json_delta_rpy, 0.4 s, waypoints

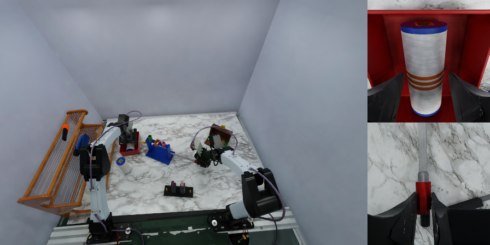R 298 -174 74, 30 64 -71, 90 -43 -1, 20. L 494 273 33, 36 4 -93, 9 -100 -1, 65. Camera -111 -68 879, 67 -4 -74, -8 -100 -2

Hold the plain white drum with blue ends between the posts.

{"right": {"position": {"x": -0.1, "y": 0.2, "z": 0.0}, "rotation": {"roll": 0.0, "pitch": 0.1, "yaw": 0.0}, "grip": 0.00}, "left": {"position": {"x": -15.3, "y": -2.0, "z": 78.1}, "rotation": {"roll": 1.2, "pitch": -4.4, "yaw": 2.4}, "grip": 0.78}}
